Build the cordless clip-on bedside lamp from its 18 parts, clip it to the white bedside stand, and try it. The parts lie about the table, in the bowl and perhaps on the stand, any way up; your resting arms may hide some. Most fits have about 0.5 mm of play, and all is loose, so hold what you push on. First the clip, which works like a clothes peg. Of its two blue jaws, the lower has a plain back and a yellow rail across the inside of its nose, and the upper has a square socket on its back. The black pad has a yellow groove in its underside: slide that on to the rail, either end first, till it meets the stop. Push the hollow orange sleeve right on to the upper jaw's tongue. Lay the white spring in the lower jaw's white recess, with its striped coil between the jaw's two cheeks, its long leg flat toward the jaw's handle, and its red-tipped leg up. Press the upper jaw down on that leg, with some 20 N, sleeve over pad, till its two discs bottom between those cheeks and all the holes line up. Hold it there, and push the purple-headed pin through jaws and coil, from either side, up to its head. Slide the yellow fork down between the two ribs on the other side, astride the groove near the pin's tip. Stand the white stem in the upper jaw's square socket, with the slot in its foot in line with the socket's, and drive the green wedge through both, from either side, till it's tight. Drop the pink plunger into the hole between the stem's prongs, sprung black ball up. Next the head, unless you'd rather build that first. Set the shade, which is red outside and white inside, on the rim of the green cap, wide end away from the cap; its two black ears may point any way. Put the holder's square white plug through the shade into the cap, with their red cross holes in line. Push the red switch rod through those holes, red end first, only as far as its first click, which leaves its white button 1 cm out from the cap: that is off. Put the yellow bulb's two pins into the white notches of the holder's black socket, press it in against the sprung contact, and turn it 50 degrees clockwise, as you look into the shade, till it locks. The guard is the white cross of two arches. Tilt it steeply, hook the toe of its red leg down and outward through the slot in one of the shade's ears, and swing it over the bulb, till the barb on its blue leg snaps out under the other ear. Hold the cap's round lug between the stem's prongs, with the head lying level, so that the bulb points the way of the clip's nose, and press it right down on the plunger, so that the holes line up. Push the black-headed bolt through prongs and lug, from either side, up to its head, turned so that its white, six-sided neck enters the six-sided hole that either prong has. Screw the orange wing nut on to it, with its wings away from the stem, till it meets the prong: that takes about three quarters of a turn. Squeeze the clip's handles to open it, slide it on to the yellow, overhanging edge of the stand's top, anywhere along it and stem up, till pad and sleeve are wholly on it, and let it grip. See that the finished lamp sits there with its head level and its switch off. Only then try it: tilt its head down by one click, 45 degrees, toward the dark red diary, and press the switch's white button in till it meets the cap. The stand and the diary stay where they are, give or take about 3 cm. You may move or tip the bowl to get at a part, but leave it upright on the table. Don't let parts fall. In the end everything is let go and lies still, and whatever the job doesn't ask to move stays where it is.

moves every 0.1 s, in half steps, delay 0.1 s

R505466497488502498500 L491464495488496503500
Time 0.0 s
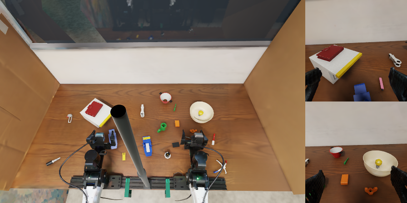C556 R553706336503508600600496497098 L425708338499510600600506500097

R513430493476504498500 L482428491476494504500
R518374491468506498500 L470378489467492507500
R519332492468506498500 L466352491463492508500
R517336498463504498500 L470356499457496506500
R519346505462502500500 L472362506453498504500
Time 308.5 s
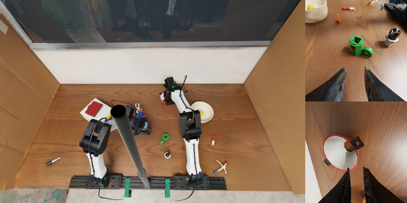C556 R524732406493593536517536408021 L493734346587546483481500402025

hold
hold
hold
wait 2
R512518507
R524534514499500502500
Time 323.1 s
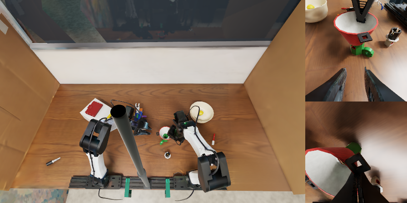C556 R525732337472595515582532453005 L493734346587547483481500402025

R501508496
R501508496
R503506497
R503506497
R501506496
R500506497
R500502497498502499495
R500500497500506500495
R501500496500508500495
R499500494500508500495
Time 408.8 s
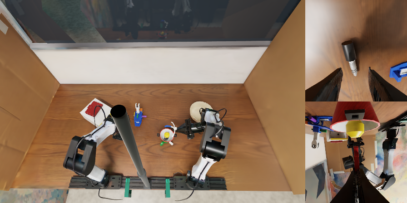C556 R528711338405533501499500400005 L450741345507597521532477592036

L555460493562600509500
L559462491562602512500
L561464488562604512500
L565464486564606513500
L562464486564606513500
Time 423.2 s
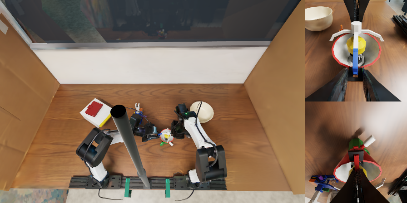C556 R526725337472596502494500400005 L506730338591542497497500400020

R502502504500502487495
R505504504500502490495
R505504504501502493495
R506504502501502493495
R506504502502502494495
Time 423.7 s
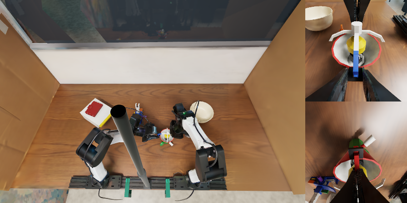C556 R525725337475597502495500400005 L506730339591542497497500400020

R506504502501502496495
R506504499
R506504499
R506504499
R506504499
R506504499
R506504499
R507502501
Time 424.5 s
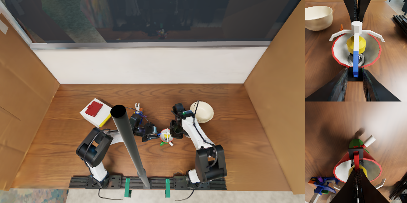C556 R526725337477597502494501400006 L506730339591542497497500400020

R504502501499498494495
R500502500499498494495
R500502503499498492495
R499502502500500490495
R499500502499498494495
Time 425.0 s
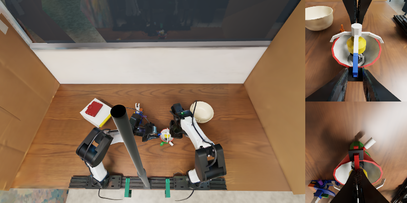C556 R526726338482598502494501400006 L506730339591542497497500400020

hold
hold
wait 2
R499502502498500496495
R499506502498500490495
R503510497498500490495
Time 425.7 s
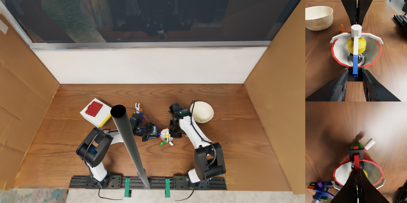C556 R526726338486599501494500400006 L506730339591542497497500400020

R508510493496500492495
R508510493497500495495
R507510495
R507510495
R507510495
R507510495
R507510495
R507510495
R508510493
R507510495
R507510495
R507510495
R505506497
R501502498498500499495
R500500500500500500495
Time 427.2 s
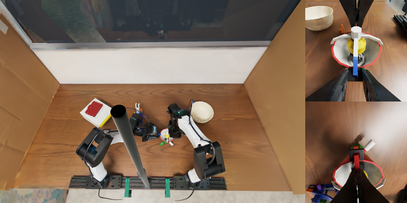C556 R526726338488599501494500400006 L506730339591542497497500400020

R499498502
R499498502502500501523
R499498502502500501523
R497498500502500501516
R493498499
R490496500499498507500
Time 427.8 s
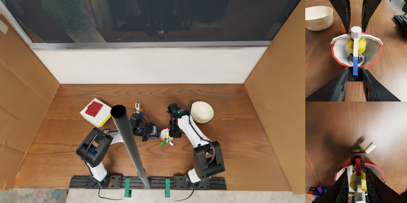C556 R527726338491600501494501400027 L506730339591542497497500400020

R490496497499498507500
R498462499504500508500
R507426501505502509500
R507412508512496507500
R506416515519488505500
R499456494517462501500
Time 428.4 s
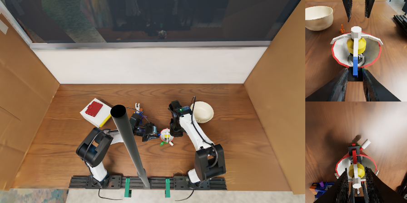C556 R527717337489599502494501400027 L506730339591542497497500400020

R495488478515440497500
R493492477522414492500
R496494473525398484500
R501490480531388481530
R504490483533384478530
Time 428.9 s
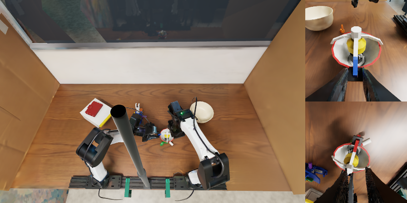C556 R525713334489599510540514409043 L506730339591542497497500400020

R504490483534382474514
R504492483534382471500
R504492483533382468500
R505492484534382464500
R505492484534382461500
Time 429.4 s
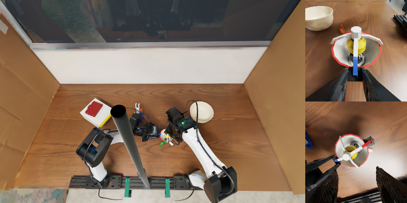C556 R524709332490596526590520462057 L506730339591542497497500400020

R505492484535384456500
R505492484535386454500 L500464500503500500490
R505492484536388452500 L498426499504498498490
R504494485539390449500 L494408508503496497490
R504494485538390446500 L494398521503494493490
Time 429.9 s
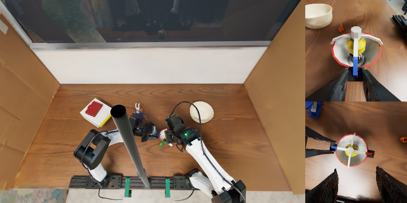C556 R523706329488590542595498532057 L505725338589545497498498400020

R507496485539392442500 L491440521483488496490
R506496487539394439500 L485482516460482501490
R506496487541396436500 L477504510431474506490
R506498487541398433500 L474508510413466507490
R506498487542402431500 L471506510403460506490
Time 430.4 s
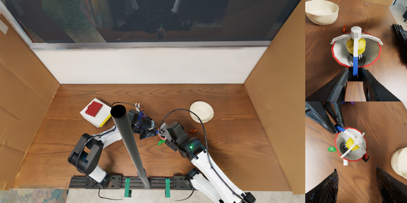C556 R522702327484581557550457575057 L501722340587549497512473404020

R506498487544404430500 L474502507397458507490
R506500487544406425500 L473498504394456507490
R506500487547408422500 L475496503393454506490
R504500488548412421500 L475494503393452506490
R504502488548414421500 L474492500393450506490
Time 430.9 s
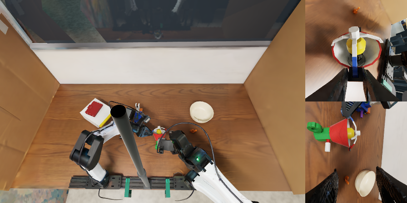C556 R522698324477568569483427566057 L493726340584554489542425448020

R502504491541430430500 L476488498393450506490
R501512493533442439500 L477486497393450506490
R475530496521462455505 L478482498393450506490
R454546496512476466505 L478480498391448508490
R439558500503490477500 L478476498391448508490
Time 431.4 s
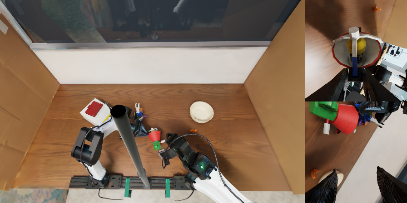C556 R516698323470561573440428535061 L487726338582554481557420519020

R442562505503502484500 L480474499391448508490
R457536522505510497500 L482472501393448506490
R471514536506512505500 L482470501393446506490
R492504529505510504500 L483466502391446508490
R503508512 L483464502388446508490
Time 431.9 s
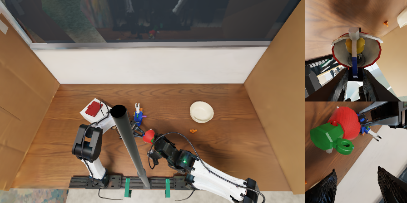C556 R504704326472561574437430533061 L481724337584549475547459579020

R508506506 L485462506388448508490
R508504506 L484460507388448508490
R509504505 L492464507403454506490
R507504503 L499466504414460505490
R506506502 L502474504440472501490
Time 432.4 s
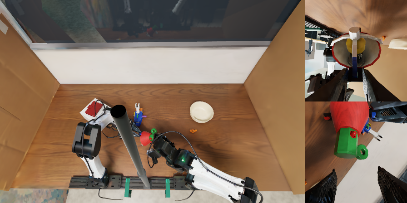C556 R505704327472561574437430534061 L477719336587542472522518596020

R504506501 L503480505461482497490
R506508499 L504484508477488494490
R504506498 L504486508482490493490
L504486508485492493490
L502486507487492494490
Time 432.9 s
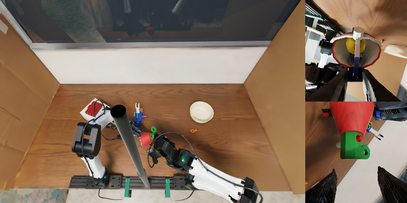C556 R505705327473561575437430534061 L477718336588540472516530594020

L503488505489494494490
L502492504494496495490
L502496501
hold
hold
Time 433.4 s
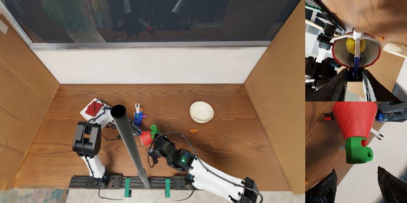C556 R505705327473561575437430534061 L478717337589536473514534593020

hold
hold
R497504507499502502500
R493510515499504504500
R491520521
R492530522496500499500
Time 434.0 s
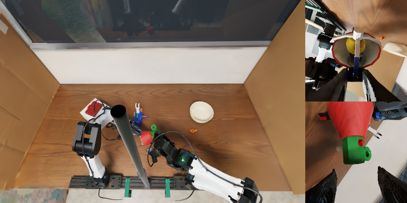C556 R505705329473558577441427534061 L478717337590536473514534593020

R494526513495498496500
R491524511494494495500
R488518511497494497500
R487520513495494496500
R491518505497492495500
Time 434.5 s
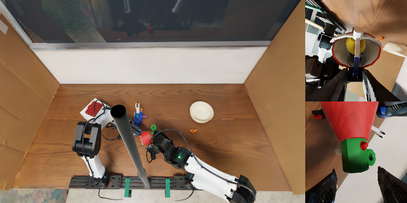C556 R504709333475559576441428537061 L478717337590536473514534593020

R491516505497492495500
R491514508498492496500
R490518510498494496500
R491520508497494495500
R493516505497494495500
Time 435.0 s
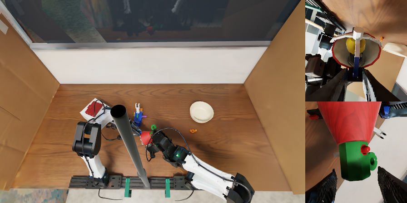C556 R503711335475559576441428536061 L478717337590536473514534593020

R494510501497494497500
R494508501497494497500
R494508498497494497500
R493506499497494497500
R493506499497494497500
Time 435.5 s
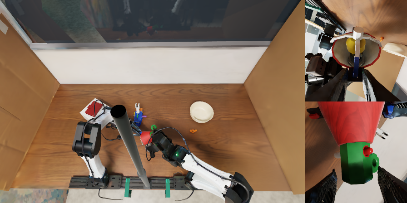C556 R503712335475560576440429537061 L478717337589536473514534593020

R496504499
hold
hold
hold
hold
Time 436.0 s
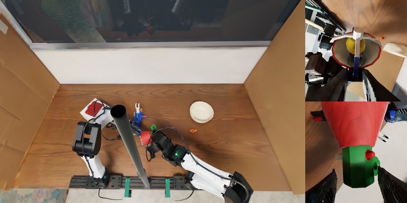C556 R503712335474561575439430536061 L478717337589536473514534593020

R499498502502500501460
R499498502502500501460
R500498500500500500460
R500500500500500500460
R500498500500500500460
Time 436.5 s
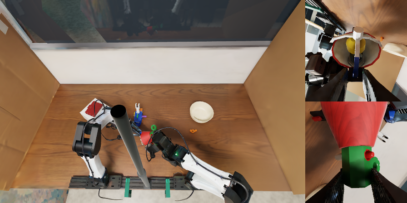C556 R502712335474561575439430536040 L478717337589536473514534593020

R500498500500500500460
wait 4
L500500500500500500517
L500500500500500500517
L500500500500500500514
R499496502
R500496503
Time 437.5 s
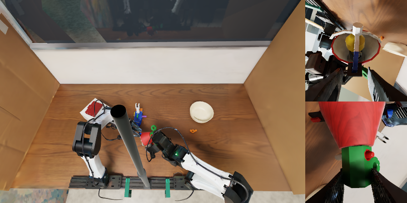C556 R502713335473562574438430536040 L478716337590535473514534593035

hold
L476494504
L453488511502502501500
L437484527513506500500
L434488531526510500500
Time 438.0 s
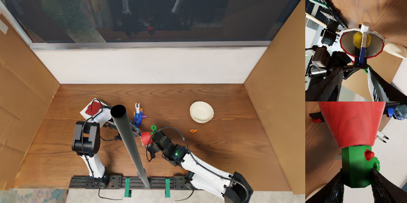C556 R503713335474562574438430536040 L472713337590533473512542590035

R504474521496514517490 L451490520547518499500
R510452539488526534490 L465492508565526499500
R511444557476544552490 L473508489577538497500
R501446565467554566490 L470520476588544496500
R492458568457562576490 L465522480599552495500
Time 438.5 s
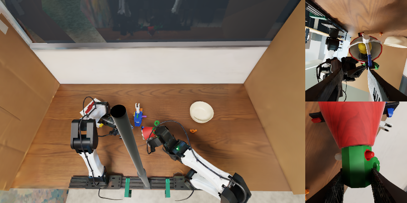C556 R507708344479565573459427554040 L464712339588539473525510596035

R486466566453566581490 L464524484606556495500
R475464567452570585490 L462526493612560495500
R469460567454572586490 L462526493612562495500
R461460568454574586490 L461528494611566496500
R458462569453574588490 L460528496609568498500
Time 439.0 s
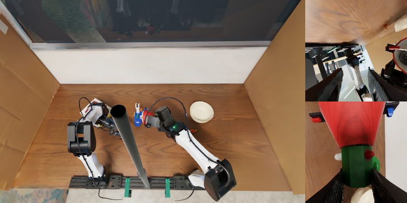C556 R506704358479577560520444580040 L458717338582551475552451570035

R451462568451576586490 L458530497608572500500
R448462568450576585490 L457530499607574501500
R438462568450576585490 L459532500604578504500
R435460568450578585490 L458532502602580505500
R429462566448578587490 L456532501600582506500
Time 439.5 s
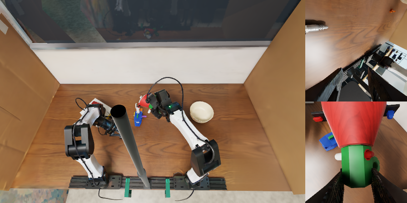C556 R498700373468581548574490566040 L451722339573565479567426503035

R425462565447578585490 L455534502597584506500
R410462558444574586490 L453534504595586510500
R395462551442572585490 L453534504594590511500
R389462549442570582490 L452536502590592513500
R389462549442568579490 L451536504588594515500
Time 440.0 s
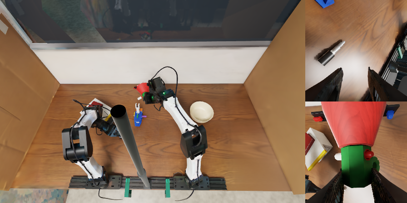C556 R483695389451575544587545519040 L443729340563576487552446434035

R400474535450556565490 L451538504584596516500
R416486522457544553490 L451540504580596518500
R449520506468530533490 L458536502567586518500
R474546497477520520490 L463532501556572517500
R489544491482512509490 L486534514540550511500
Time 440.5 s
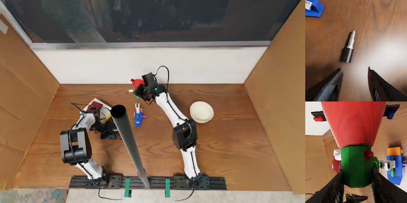C556 R471695396442568544570570484040 L436737341552585494509487401035

R494540482485504503490 L503536528528534507500
R493514487493502502490 L509526520515520504500
R490510487 L509522505503512503500
R490508487 L506512499503508503500
R492504488 L504510501503506503500
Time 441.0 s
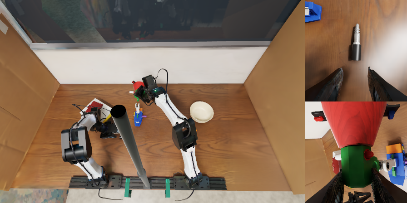C556 R471700395443570542569569478040 L435740344550586499498500400035

R490502490 L506510499500506503500
R492498491 L506510499
R495496493 L504510498
R498494496 L501508498
R500490500 L498504499
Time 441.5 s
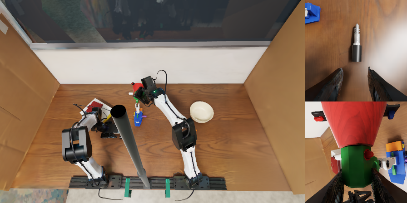C556 R470701393443571541569569477040 L436741344550587498496500400035

R500490500
R500490500
R500490500
R500490500
R500490500
R500490500
R500490500
R500490500
R500492500
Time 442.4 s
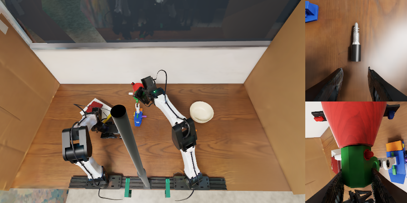C556 R470701393443571541569569477040 L436742344549587497495500400035

R500494500
hold
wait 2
L510516500
L518532499
L523540493
